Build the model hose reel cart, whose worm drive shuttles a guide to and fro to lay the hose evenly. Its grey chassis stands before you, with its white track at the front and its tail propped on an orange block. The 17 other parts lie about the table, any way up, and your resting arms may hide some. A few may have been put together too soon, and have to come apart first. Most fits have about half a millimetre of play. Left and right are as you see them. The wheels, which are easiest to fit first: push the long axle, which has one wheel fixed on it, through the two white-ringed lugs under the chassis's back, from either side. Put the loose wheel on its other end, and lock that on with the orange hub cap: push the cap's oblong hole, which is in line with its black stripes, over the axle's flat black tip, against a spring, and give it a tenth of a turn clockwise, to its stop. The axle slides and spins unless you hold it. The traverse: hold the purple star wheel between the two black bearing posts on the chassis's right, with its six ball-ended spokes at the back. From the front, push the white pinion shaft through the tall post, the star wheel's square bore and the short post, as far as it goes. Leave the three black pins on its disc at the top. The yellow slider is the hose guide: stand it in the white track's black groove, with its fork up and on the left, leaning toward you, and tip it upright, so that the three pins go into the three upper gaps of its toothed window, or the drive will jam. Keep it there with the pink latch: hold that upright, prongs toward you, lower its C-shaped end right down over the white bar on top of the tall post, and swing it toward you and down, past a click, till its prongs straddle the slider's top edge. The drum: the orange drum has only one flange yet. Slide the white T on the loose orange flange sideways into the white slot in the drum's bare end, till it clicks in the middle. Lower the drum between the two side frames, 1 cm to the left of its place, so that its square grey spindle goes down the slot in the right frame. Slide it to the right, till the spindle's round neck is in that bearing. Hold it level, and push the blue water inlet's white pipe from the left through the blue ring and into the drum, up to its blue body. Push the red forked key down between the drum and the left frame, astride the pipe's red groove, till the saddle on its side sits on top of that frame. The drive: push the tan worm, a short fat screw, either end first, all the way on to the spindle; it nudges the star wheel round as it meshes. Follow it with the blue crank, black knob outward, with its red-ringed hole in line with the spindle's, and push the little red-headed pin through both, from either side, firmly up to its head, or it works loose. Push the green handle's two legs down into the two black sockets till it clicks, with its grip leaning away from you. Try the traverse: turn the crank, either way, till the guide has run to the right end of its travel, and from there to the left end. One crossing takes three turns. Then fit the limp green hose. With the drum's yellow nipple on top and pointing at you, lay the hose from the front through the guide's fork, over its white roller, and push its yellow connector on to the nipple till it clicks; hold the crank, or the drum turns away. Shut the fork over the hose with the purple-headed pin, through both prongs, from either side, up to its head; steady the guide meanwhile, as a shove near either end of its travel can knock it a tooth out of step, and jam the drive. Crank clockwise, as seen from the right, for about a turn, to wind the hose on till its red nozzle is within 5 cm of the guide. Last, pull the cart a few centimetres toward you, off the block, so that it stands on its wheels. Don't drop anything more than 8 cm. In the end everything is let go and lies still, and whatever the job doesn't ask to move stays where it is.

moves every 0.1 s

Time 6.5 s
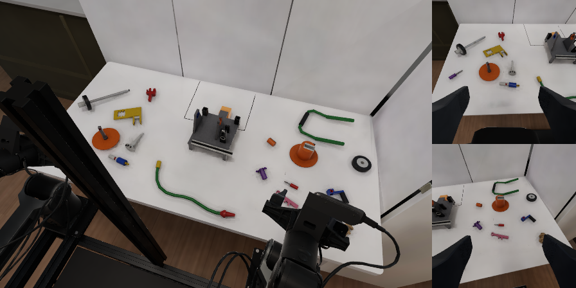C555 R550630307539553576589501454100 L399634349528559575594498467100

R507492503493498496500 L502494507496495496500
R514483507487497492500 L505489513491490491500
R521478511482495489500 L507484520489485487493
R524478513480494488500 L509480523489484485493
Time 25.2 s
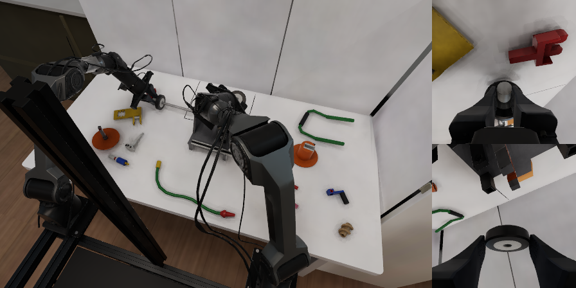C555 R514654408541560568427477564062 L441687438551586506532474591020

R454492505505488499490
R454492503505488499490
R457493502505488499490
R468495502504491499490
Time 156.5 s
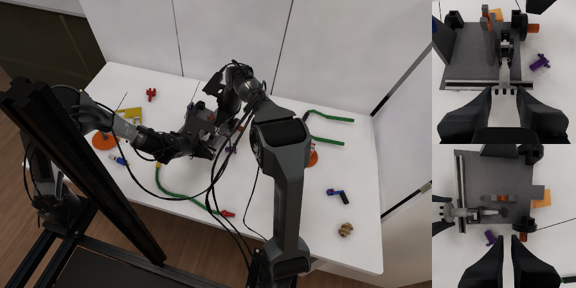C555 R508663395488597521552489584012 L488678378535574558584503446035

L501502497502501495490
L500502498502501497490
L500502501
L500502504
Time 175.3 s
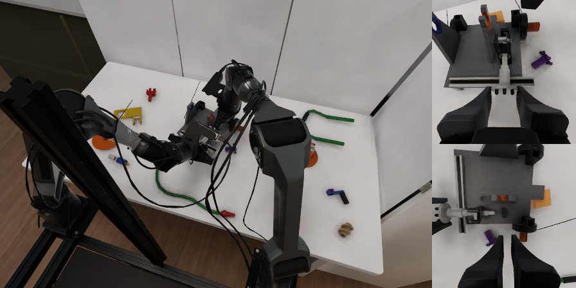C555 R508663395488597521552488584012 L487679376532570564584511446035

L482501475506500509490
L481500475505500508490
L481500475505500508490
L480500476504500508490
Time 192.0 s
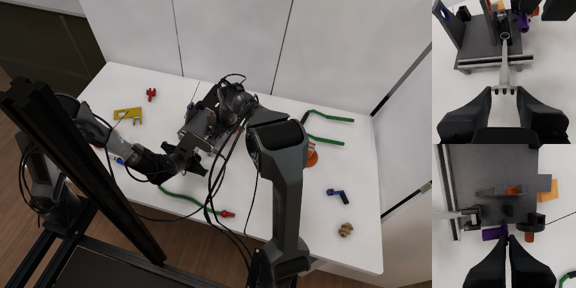C555 R508672393497596528556478580006 L481679369527570566582519446035

R502500499
hold
hold
hold
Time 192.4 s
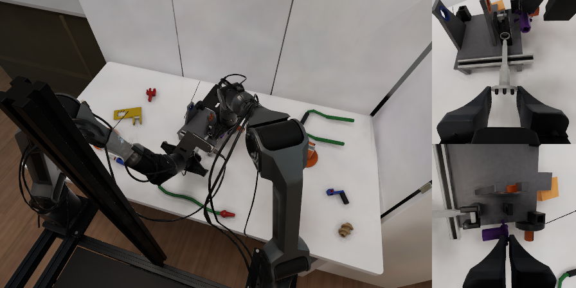C555 R509672393498596528556478580006 L481679369527570566582519446035

hold
R498499502499501499495
R495499503498502499495
R495499503497502499495
R493500502
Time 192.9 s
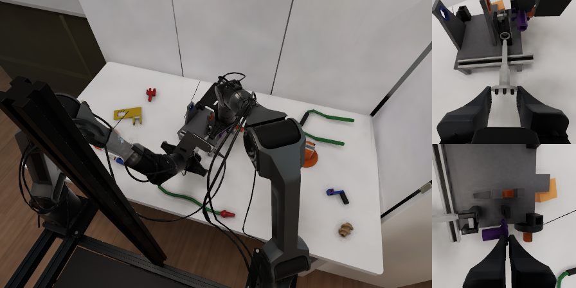C555 R508672394500597526558479579006 L481679369527570566582519446035

R493501502
R494501502
R493501503
R493501504
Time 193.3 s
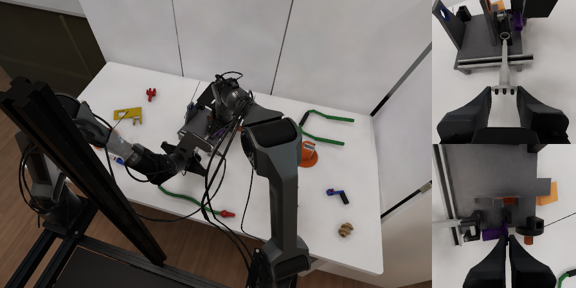C555 R506672395500597525558480579006 L481679369527570566582519446035

R494501503
R496501501
R498501500
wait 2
R496501501499500499495
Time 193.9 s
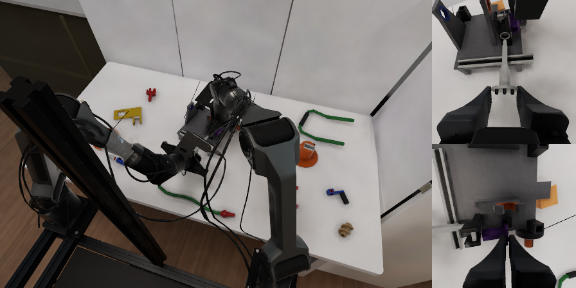C555 R505672396500597525558480579006 L481679369527570566582519446035

R494501503498500498495
R492500504498500497495
R492500505498500498495
R492500504498500498495
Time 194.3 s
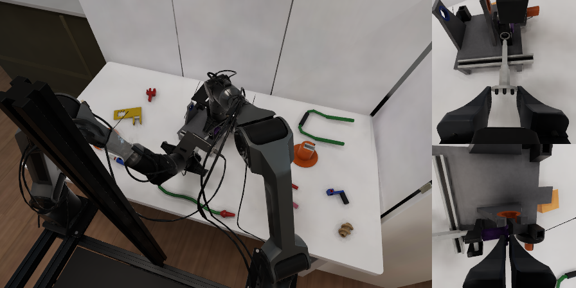C555 R502672397503597523557480580006 L481679369527570566582519446035

R493500504497500497495
R496500502498500498495
hold
hold
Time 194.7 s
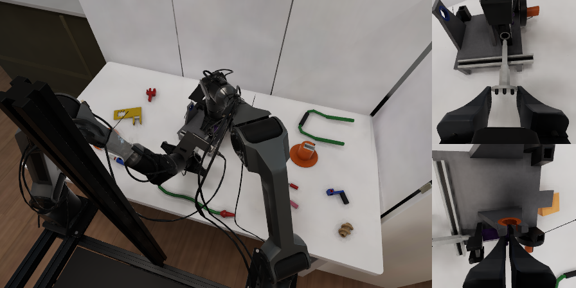C555 R501672398504598521557480580006 L481679369527570566582519446035

hold
L501499503500500498490
L503498505499500497490
L503499504
L503500504
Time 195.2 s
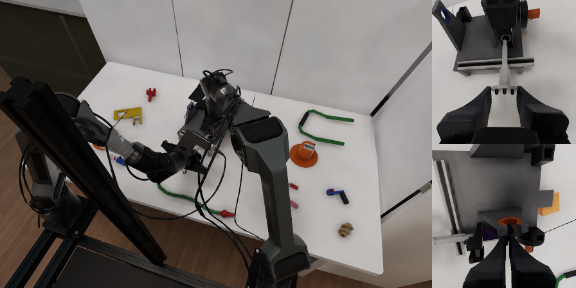C555 R501672398505598521557480580006 L482679370528570565583517446035

L504500505
L506499506
L506500507
L505500505
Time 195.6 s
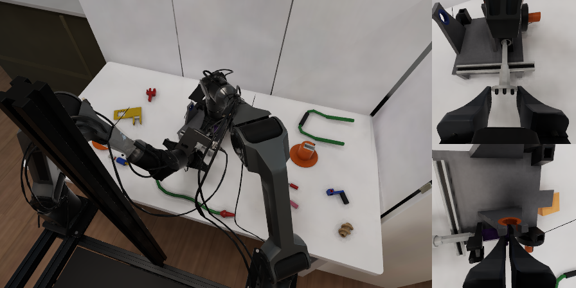C555 R501672398505598521557480580006 L483678372529570565583515447035

L504500505
L505500506
L505500506
L505500507
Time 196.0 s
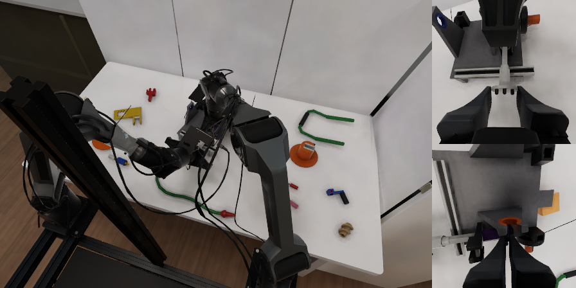C555 R501672398505598521557480580006 L484678373529570565583515446035

L505500507
L505500507
L505500507
L505500507
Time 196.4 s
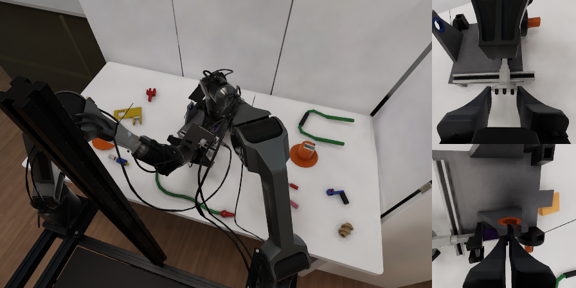C555 R501672398505598521557480580006 L486679375529570565583515446035

L504499507
L503499505
L502499504
L501499503
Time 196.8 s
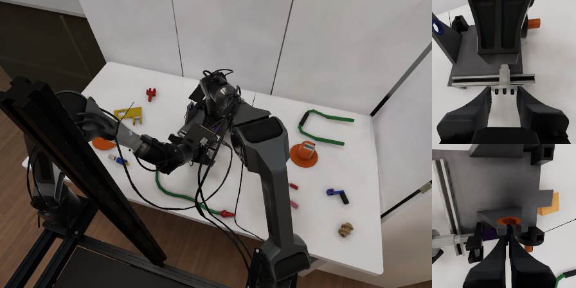C555 R501672398505598521557480580006 L487679376529570565583515446035

L501499503
L501499502
L501500502
L501500502
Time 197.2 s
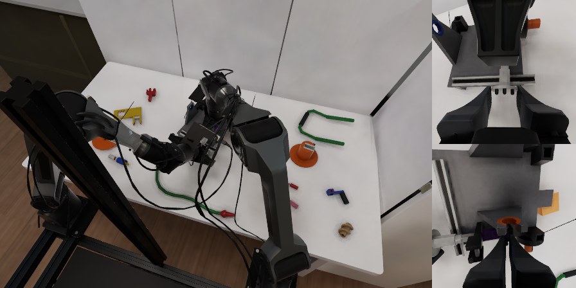C555 R501672398505598521557480580006 L487679376529570565583515446035

hold
hold
hold
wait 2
R500500500500500500514
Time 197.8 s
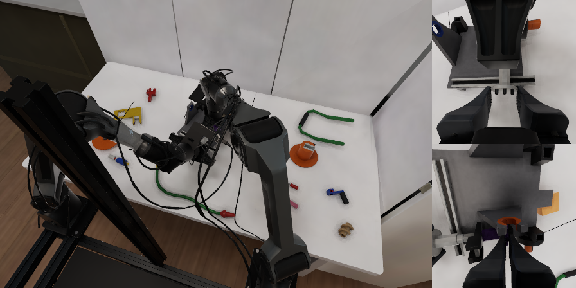C555 R501672398505598521557480580007 L487679377529570565583515446035

R499500500500500500506
hold
hold
hold
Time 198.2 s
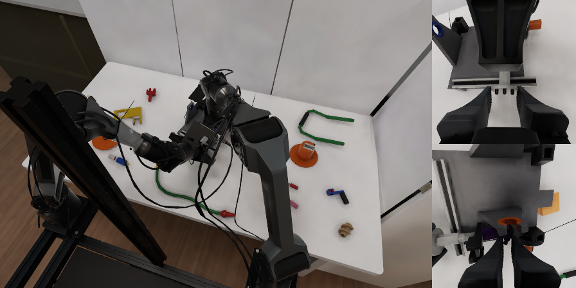C555 R501672398505598521557480580012 L487679377529570565583516446035

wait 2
R501486496
R501471492
R514466490
R526466491
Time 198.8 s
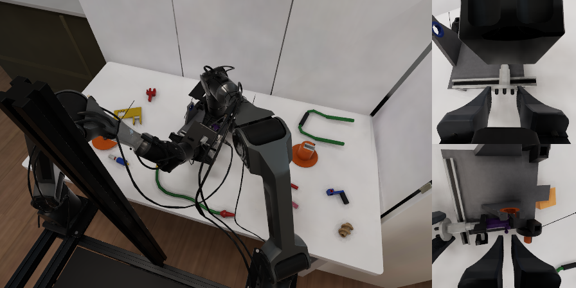C555 R503666395505598520557481580012 L487678377529570565583516446035

R527476494
R536480494 L498501500
R537479495 L498501500
R536484495
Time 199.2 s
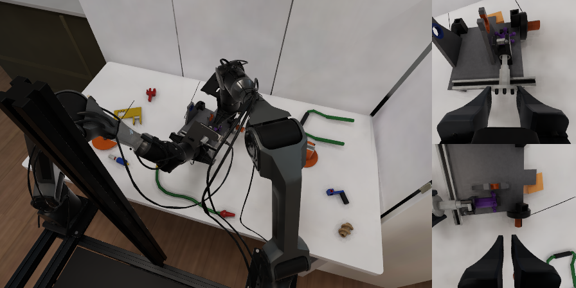C555 R513660394505598520557481580012 L487678377530570565582516445035

R526491496
R521492496
R519493495
R519492495
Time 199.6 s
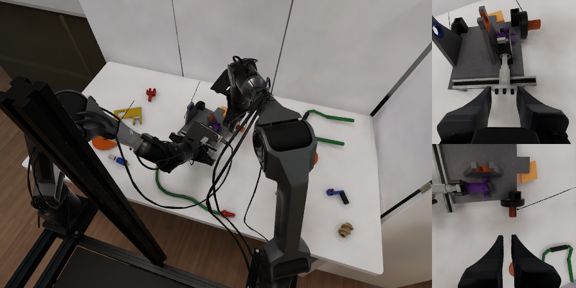C555 R519658393505598520557481580012 L487679377529570565582516446035

R518493496
R516494497
R513495497
R512495497
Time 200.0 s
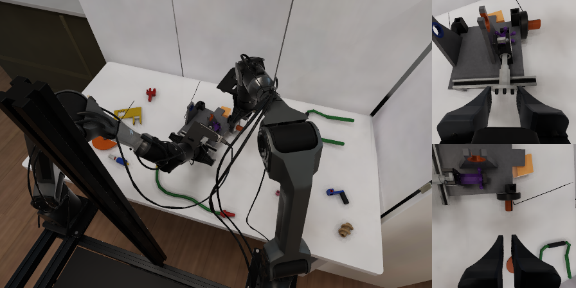C555 R523656392505598521557481580012 L487679377529570565582516446035

R512495496
R512495496
R510496497
R507497498
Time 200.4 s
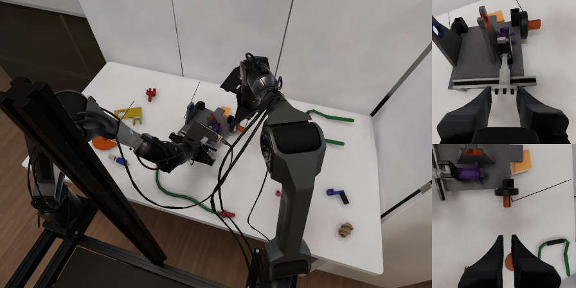C555 R526655392504598521557481580012 L487679377529570565582516446035

R505498498
R504497498
R504498498
R503498498
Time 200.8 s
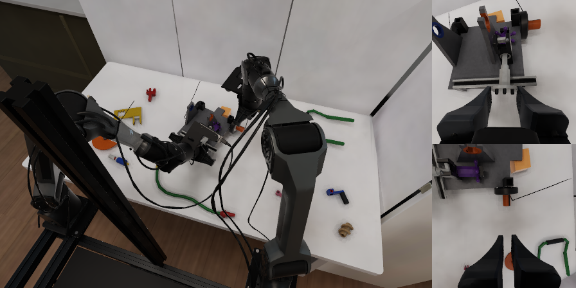C555 R527655392504598521557481580012 L487679377529570565582516446035

R502499499
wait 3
L502500501501499500490
L504500503
L503499503
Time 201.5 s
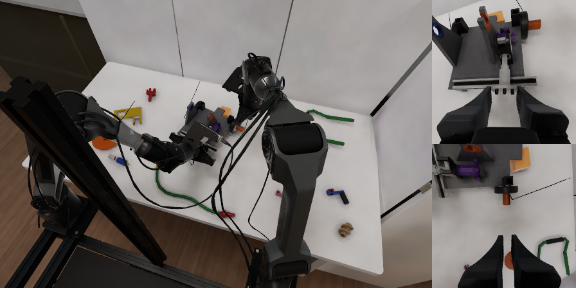C555 R527655391504598521557481580012 L487679377529570565583516446035

L503499502
L504499504
L505499506
L507499508
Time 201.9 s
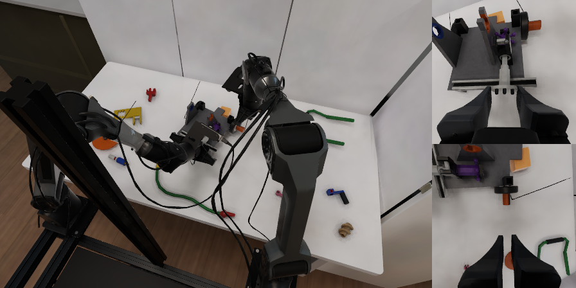C555 R527655391504598521557481580012 L488679378529570565583516446035

L508499509
L507499507
L507499507
L507499507
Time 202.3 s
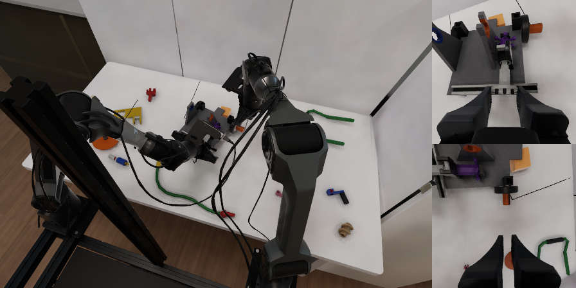C555 R527655391504598521557481580012 L489679380528570566583517447035

L507499507
L507499507
L508499508
L507499508
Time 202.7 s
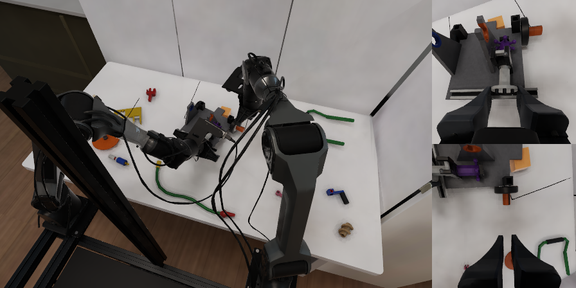C555 R527655391504598521557481580012 L490679381528570566583517446035

L506499506
L504499504
L504499503
L504499503
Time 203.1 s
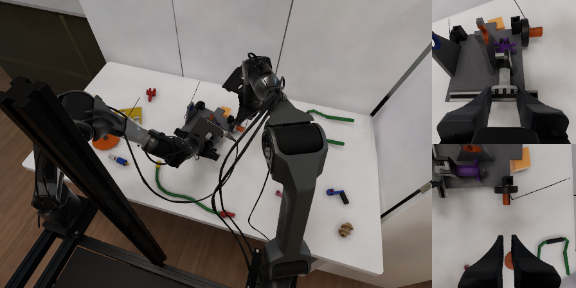C555 R527655391504598521557481580012 L490679382528570566583517446035

L504499503
L500500500
hold
hold
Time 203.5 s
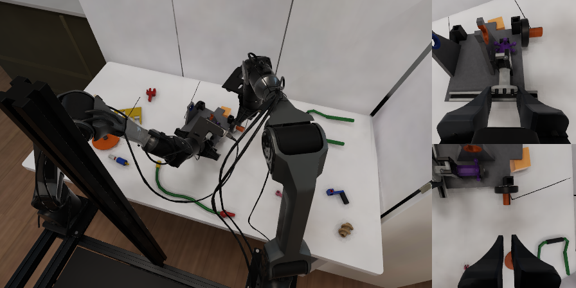C555 R527655391504598521557481580012 L491679382528570566583516447035

hold
R509499497 L502500499
R518499494 L504500498501500500490
R525499492 L506500497501499499490
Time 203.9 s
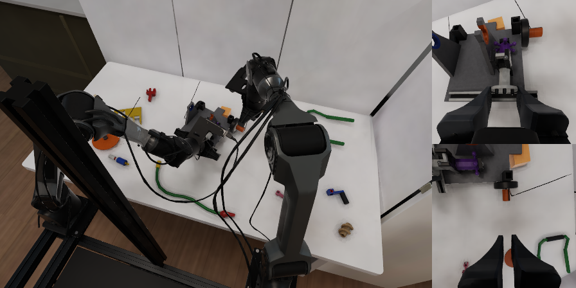C555 R530654390504598520557481580012 L491679382528570566583516447035

R526499493 L508500496500498498490
R526499494 L510499496499496497490
R525499494 L512499494499495497490
R525499494 L515499492498494496490
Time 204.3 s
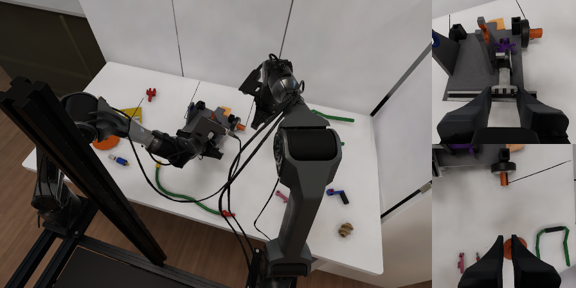C555 R539654387504598519557482580012 L493679382527570567586514451035

R525499494 L516499491498495496490
R517499497 L513499491498497497490
R508500499 L514499490498497497490
L516499489498496496490
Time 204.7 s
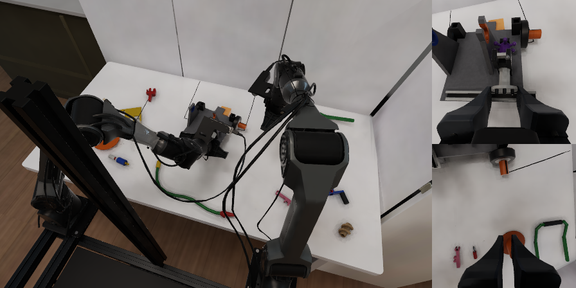C555 R545654385504598520557482580012 L495679382525570567589511456035

R499500502 L518499488498495496490
R499500502 L518499487498496495490
R500500502 L515498488498498496490
R500500502 L515499487498499496490
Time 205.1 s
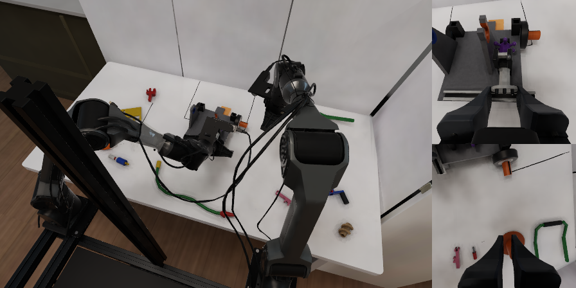C555 R545654385504598520557481580012 L498679381522570568593507463035

L515499487498499496490
L515498487498499497490
L516498486498499497490
L516499486498500497490
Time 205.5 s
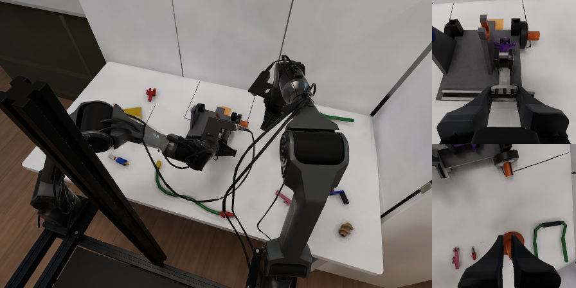C555 R545654386504598521557481580012 L501679381521570568594504467035

L514499486499500497490
L513499486499501497490
L512499486499502498490
L511498486499503498490
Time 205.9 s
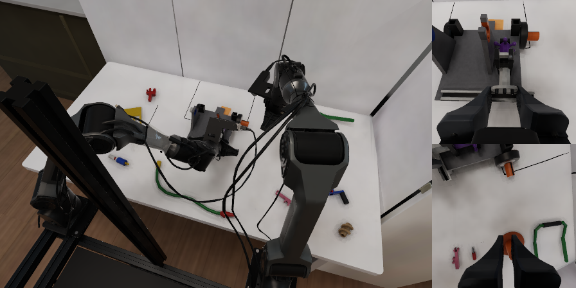C555 R545654386504598521557481580012 L502679381520570569595503469035

L511498487499503498490
L510499487499503499490
L510499486499504499490
L509499487499504499490
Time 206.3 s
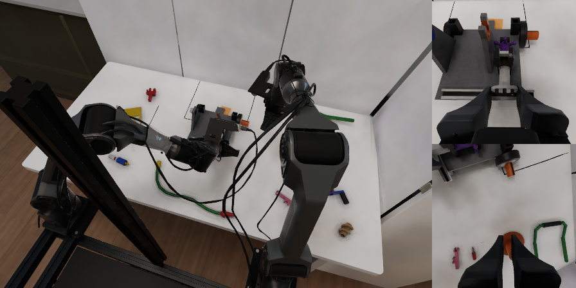C555 R545654386504598521557481580012 L502679380520570569595502470035

L508499490499503499490
L507499494500503499490
L505499497
L504499498
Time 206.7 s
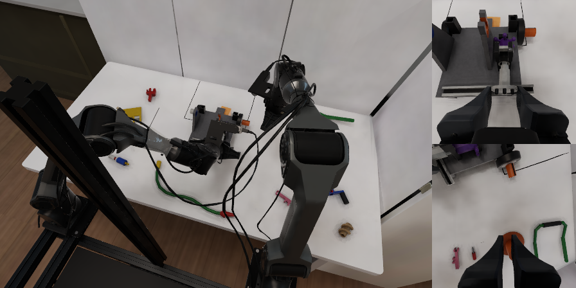C555 R545654386504598521557481580012 L503679378521570568595502469035

L503499499
L503499499
L502499499
hold
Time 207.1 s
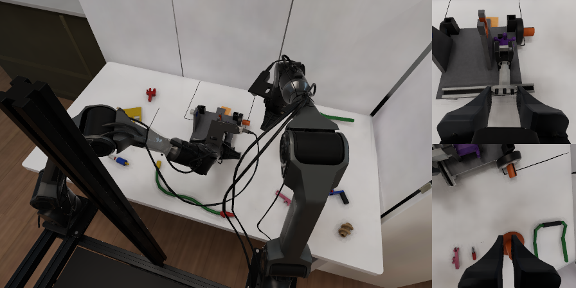C555 R545654386504598521557481580012 L504679378522570568595501468035

hold
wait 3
L500499500500495499490
L502499499500490498490
L501499499500491498490
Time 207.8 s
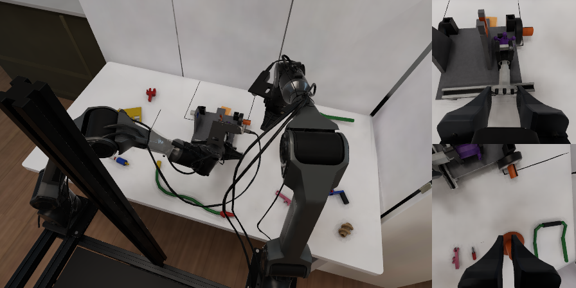C555 R545654386504598521557481580012 L505679377521570568595500470035

L499500499500493499490
L496500502500495500490
L496500503500496500490
L496499507500496500490
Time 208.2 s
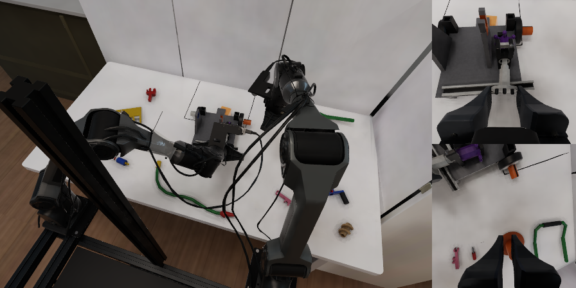C555 R545654386504598521557481580012 L506679376521570569596499472035

L496499510500496500490
L496500511500496500490
L496500513500496500490
L497499516500497501490
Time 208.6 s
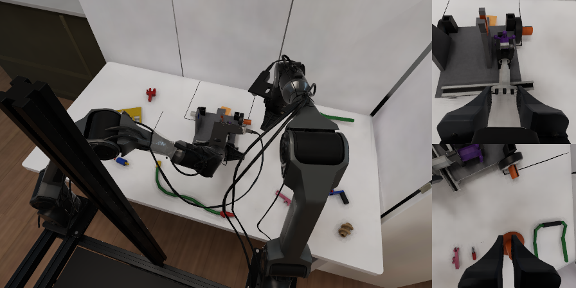C555 R545654386504598521557481580012 L506679376521570568596499473035

L497500518500497501490
L497499519501497501490
L495499517501496500490
L494500516501496500490
